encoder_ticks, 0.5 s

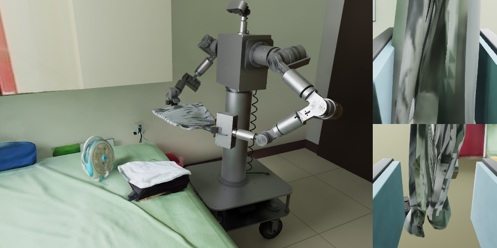R joints 123 -63 15 71 -10 44 -44, 361 -102 465, 14 99 2, 1 2 -100, 31. L joints -75 -27 145 -108 -21 -42 -89, 339 293 472, 50 -87 0, -4 -2 100, 27. Camera 855 1408 923, -33 -88 -34, -94 35 0
3447,1334,2224,2851,1935,2544,1551,31,1195,1739,3697,817,1814,1567,1035,27

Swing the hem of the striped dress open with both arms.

3418,1314,2228,2898,1922,2487,1541,30,1195,1739,3697,817,1814,1567,1035,0
